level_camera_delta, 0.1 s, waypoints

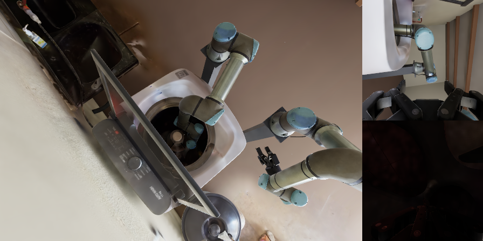R 101 1750 301, 7 75 66, -99 1 10, 0. L 453 1140 57, -43 -5 90, 13 -99 1, 88. Camera 1806, 0 98 18, 100 0 0

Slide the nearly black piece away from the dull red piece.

R495520502500495499500 L500500500500500500500
